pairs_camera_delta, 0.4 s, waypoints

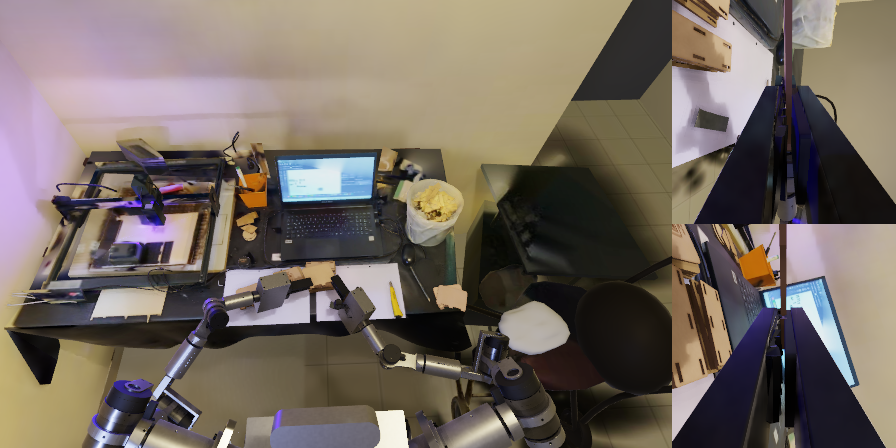R -1 184 1270, -52 -73 44, 27 -64 -72, 2. L -90 189 1232, 87 -15 47, 28 -62 -73, 4. Camera 1263, 1 -56 -83

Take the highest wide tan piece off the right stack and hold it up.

R: rotation rx=+0.5 ry=+0.5 rz=-0.1 grip=+17 | L: position x=+0 y=+0 z=+0 rotation rx=+0.3 ry=-0.3 rz=+0.5 grip=-3
